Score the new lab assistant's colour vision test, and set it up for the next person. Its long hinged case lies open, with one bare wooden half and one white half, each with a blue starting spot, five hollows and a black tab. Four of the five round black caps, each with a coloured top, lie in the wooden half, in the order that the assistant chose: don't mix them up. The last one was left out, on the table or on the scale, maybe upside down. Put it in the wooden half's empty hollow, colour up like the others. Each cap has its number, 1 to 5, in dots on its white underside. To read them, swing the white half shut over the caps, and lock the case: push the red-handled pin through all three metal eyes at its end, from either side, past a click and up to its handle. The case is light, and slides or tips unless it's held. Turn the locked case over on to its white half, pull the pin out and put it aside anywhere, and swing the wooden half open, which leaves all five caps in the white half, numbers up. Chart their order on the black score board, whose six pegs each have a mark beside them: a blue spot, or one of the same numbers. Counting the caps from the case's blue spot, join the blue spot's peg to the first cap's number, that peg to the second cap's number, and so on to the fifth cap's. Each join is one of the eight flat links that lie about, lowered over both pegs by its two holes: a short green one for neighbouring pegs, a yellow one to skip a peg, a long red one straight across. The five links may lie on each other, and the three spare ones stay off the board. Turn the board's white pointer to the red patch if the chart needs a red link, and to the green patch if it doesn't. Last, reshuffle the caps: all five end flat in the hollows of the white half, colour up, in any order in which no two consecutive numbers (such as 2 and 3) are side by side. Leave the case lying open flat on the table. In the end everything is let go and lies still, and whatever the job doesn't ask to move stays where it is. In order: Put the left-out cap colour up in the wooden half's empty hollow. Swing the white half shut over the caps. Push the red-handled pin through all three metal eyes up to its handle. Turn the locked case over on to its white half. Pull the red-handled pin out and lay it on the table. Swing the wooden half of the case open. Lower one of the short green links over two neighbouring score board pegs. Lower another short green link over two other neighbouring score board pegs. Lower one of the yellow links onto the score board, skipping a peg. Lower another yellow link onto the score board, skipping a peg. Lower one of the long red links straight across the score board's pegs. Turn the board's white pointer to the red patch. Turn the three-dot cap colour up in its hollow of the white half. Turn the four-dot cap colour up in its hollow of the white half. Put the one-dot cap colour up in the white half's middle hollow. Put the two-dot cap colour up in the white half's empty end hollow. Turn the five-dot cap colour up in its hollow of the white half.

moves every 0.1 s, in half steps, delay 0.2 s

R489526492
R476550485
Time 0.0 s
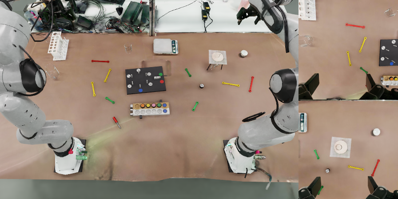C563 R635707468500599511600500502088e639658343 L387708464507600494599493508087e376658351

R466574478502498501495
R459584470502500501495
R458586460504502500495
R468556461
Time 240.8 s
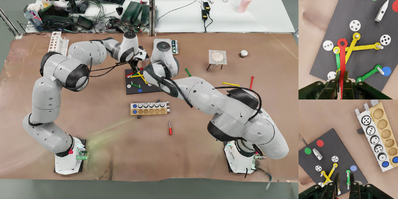C563 R504779425487599511459504409023e579682322 L475804456500600498551498414009e411680372

L519508481504490502491
L506516492504492502491
L501522498504494502491
L500522500504494500491
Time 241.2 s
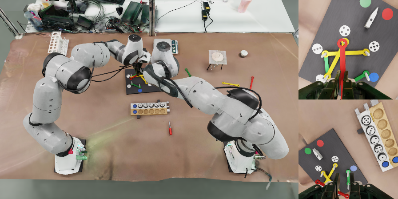C563 R504779425487599511459504409023e579682322 L481804451500600498555498417009e414680371

L504520502506494501491
L505518503507494499491
L506516501507494499491
L506514501506496501491
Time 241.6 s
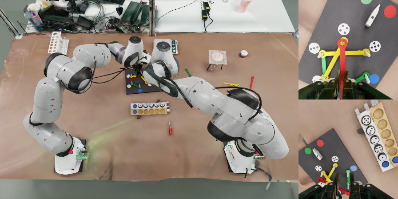C563 R504779425487599511459504409023e579682322 L481808450500600497556498417009e414681371

L504508502504496500491
L503502504504496500491
L503498506507496499491
L503496506507496499491
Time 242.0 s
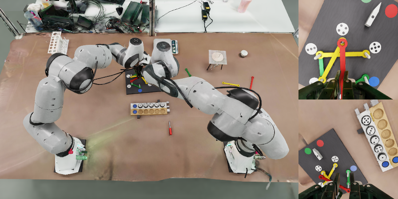C563 R504779425487599511459504409023e579682322 L482810450500600497557498418009e415682372

L503496506507496499491
L503498504504496500491
hold
hold
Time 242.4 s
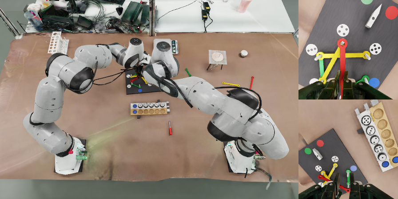C563 R504779425487599511459504409023e579682322 L482810450500600498558498418009e415682372

hold
L496500500
L495500497
L495500497
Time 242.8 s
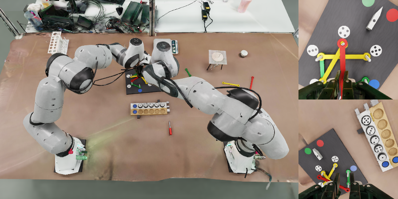C563 R504779425487599511459504409023e579682322 L483810451500600499559499419009e415682372

L496500498
L496498498
L498496499
L498496499
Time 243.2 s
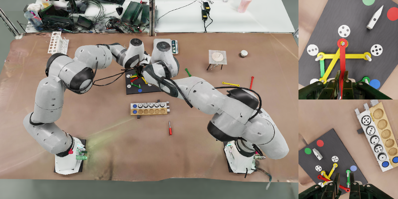C563 R504779425487599511459504409023e579682322 L482810451500600500558500419009e415682372

L498502499
L498508499
L498512499
L498512499
L498508499
L500506500
L499504502
L499504502
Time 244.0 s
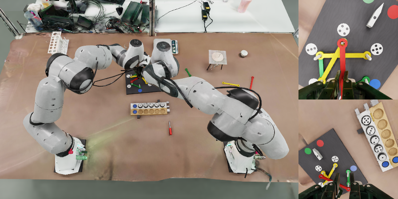C563 R504779425487599511459504409023e579682322 L482811450500600500558500419009e415682372

L501504503
L501504503
L501504503
L501504503
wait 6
L504508502
R502500501 L504516505
L504518505
L504518505
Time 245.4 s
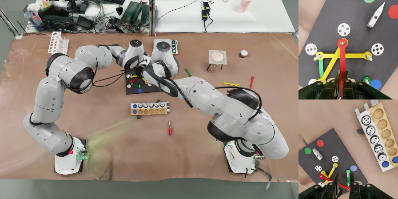C563 R504779425487599511459504409023e579682322 L482812450500600500558500419009e416683372

L503512504
L501504503
hold
L501496503
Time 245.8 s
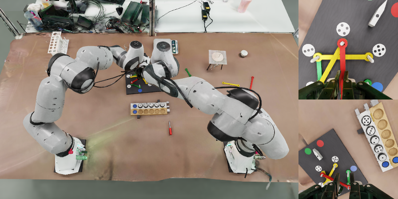C563 R504779425487599511458504409023e579682322 L482815450500600499558500419009e416684373

L501496503503500499514
L501496503503500499513
L502496501502500501513
L500498500500500500505
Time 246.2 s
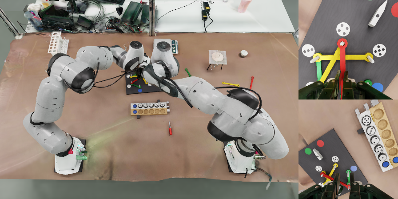C563 R504779425487599511458504409023e579682322 L482815450500600500558500419013e416684373

hold
hold
hold
hold
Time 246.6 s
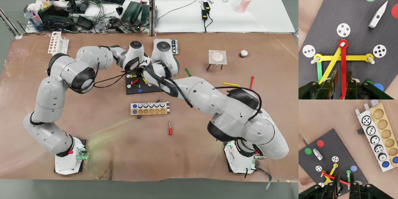C563 R504779425487599511458504409023e579682322 L482815451500600500558500419022e416684373

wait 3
R520510513498494499500 L498486499
R541520526497488496500 L498476499
R562530541497480494500 L499456497
R572536553497474494500 L497440496
R571538555495472493500 L495432493
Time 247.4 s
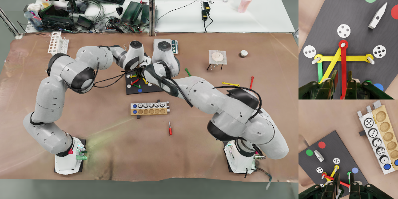C563 R508780426488599510461505408023e579682323 L482814451500600500558500419022e416684373

R561544557495468493507 L493418492
R551548558493464492507 L491410491
R539546554493466492507 L489414490
R511550562494464490500 L463432490
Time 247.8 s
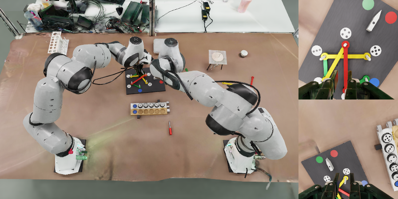C563 R519786435491599508473505404026e579683329 L483805452500600501558500419022e414680370

R484554570493462487500 L434454488
R472552567494466486500 L423474487
R459564566494468486506 L420490485
R454570562497472485506 L432494483
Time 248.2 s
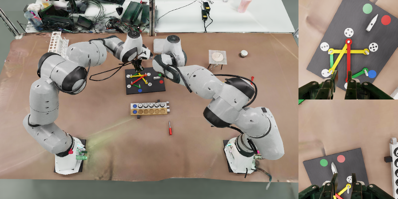C563 R523791442493600504489503401030e578685337 L479795452500600501559501419022e410675367

R453570555496474487506 L446496483
R457564548496478487500 L458496485
R469552538495482488500 L469496486
R479546527496486491500 L477496488
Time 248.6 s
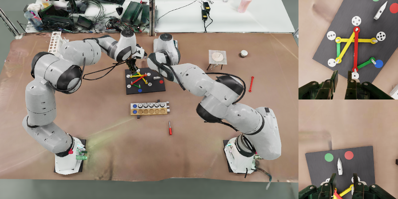C563 R517798449496600503501503400036e574695345 L470794452499600500560500420022e406672366

R487544520495488493500 L485496490
R491542513496492495500 L487496491
R493542510495492497500 L489496492
R495540509495494497500 L490496493
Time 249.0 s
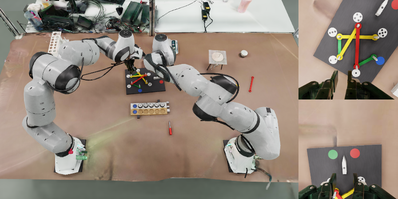C563 R514802452499600503506503400036e571701350 L468794451499600500560500420022e405671365

R494540511495494497500 L490496493
R492542511495494497500 L495496493
R492540511495494497500 L498498495
R493534510495494497500 L503498495
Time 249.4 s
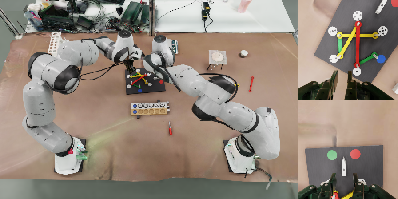C563 R514805452500600503507503400036e571703350 L467794451499600500558501419022e405670364

R494530511496494498500 L505500498
R495524509496496500500 L507502499
R495524506496496500500 L507502499
R495522506496496500500 L504502500
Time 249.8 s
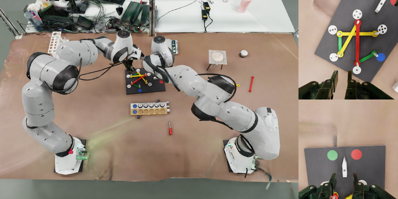C563 R514807453501600503508503400036e571705351 L466793450499600500558501418022e404670364

R495520506496496500500 L504502500
R493514505 L504502502
R492508503 L504502502
R492500498 L504502502
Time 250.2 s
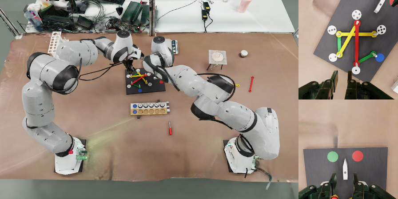C563 R514809454501600502510502400036e570706353 L467793450500600500558500419022e404670364

R493496496 L504502502
R497494496 L504502502
R502496496 L503502504
R504496497 L501502503
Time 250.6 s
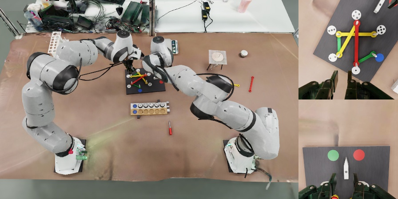C563 R513810454501600501510501401036e570708354 L467793450500600500558500419022e404670364

R504498497 L501502503
R504498497 L501502503
R504498497 L501502503
R504498497 L501502503
R504498497 L501502503
R504498497 L503502504
R505498496 L503502504
R505498496
R503498495
R503498495
R501498494
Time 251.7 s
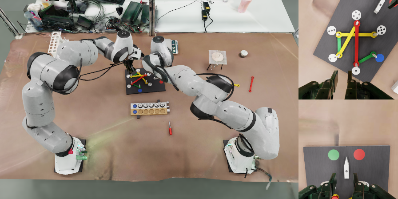C563 R513810454501600501510501401036e570708354 L467794450500600500558500419022e404670364

R500498496
R500496496
R499496497
hold
hold
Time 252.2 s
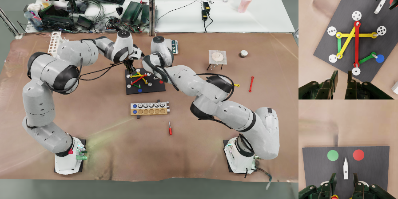C563 R513810454501600501510500401036e570708354 L467794450500600500558500419022e404670364

R502514501
R502528501500502500500
R502538501
R498544504
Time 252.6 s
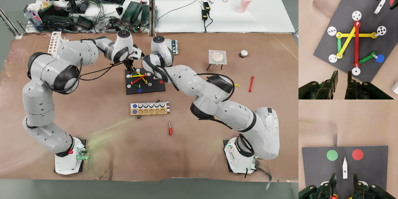C563 R513810454501600500510500400036e570707354 L467794450500600500558500419022e404670364

R495542509503502499500
R493542514
R493540519
R493542519
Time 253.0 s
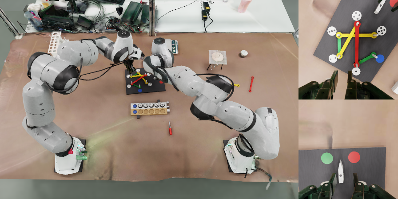C563 R514813452501600498509498400036e570708353 L467794450500600500558500419022e404670364

R492540520
R492534520
R492528520
R492524520
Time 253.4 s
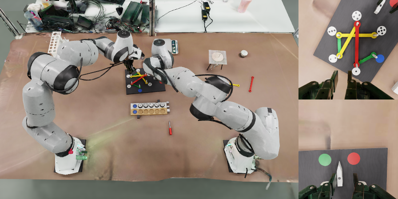C563 R514816451501600498509498400036e569709353 L467794450500600500558500419022e404670364

R491522522
R493520519
R492516516
R492508511
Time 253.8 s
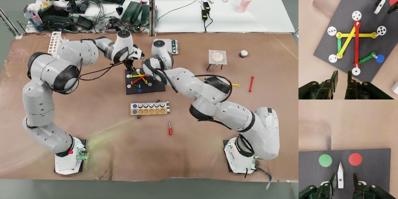C563 R514818452501600499508499400036e569710354 L467794450500600500558500419022e404670364

R491502509
R493498505
R497498501
hold
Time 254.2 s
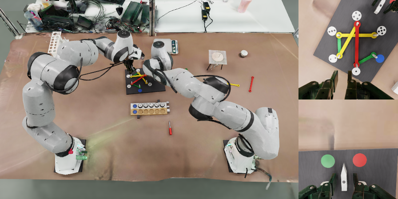C563 R513820454501600501509501400036e569712355 L467794450500600500558500419022e404670364

R502500496
R503502495498502499465
R503500495498502499465
R503500495498502499465
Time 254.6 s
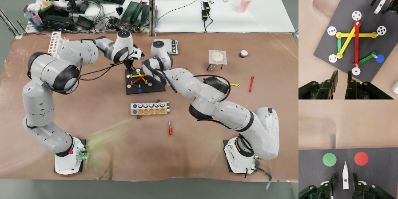C563 R513820454501600501509501400035e569713355 L467794450500600500558500419022e404670364

R502500496498500499480
R502500496500500500490
R502500496500500500490
R502500496500500500490
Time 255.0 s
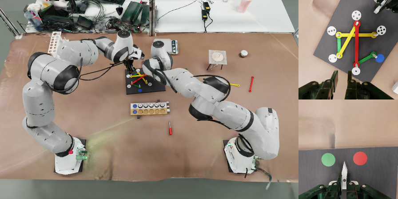C563 R513820454501600501508501400010e569713355 L467794450500600500558500419022e404670364

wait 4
R502500496500510500490
R504500497500518500490
R504500497500532500490
R502500496500542500490
R502500496500548500490
R502500496500552500490
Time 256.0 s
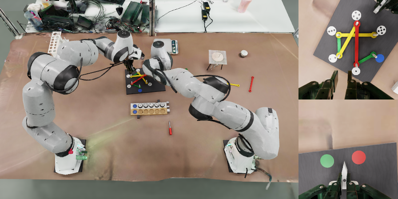C563 R513820454501600500498500400010e569713355 L467794450500600500558500419022e404670364

R502500496501552498490
R502500496501552498490
R502500496501552498490
R502500496501552498490
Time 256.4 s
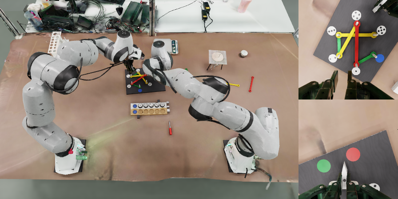C563 R513820454500600500472500404010e568713355 L467794450500600500558500419022e404670364

R502500496501546498490
R502500496501540498490
R502500496501526498490
R502500496501514498490
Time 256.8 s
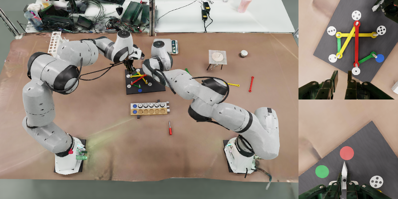C563 R513820454500600500448500415010e568714354 L467794450500600500558500419022e404670364

R502500496501506498490
R502500496
R502500496
R502500496
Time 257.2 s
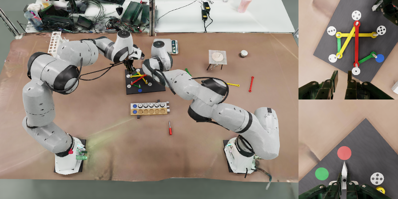C563 R513820454500600500441500419010e568715354 L467794450500600500558500419022e404670364

R502500496
R502500496
hold
hold
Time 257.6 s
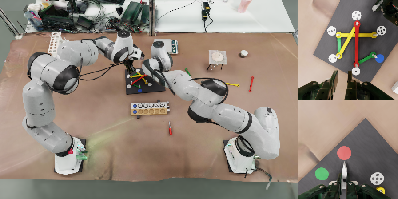C563 R513820454500600500441500419010e567715353 L467794450500600500558500419022e404670364

hold
hold
hold
R502500501500500500540
R502500501500500500540
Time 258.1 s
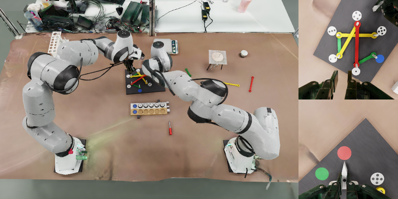C563 R513820454501600500441500419010e567715353 L467794450500600500558500419022e404670364

R502486501500500500540
R502472501500500500529
R502436501500500500517
R500402500
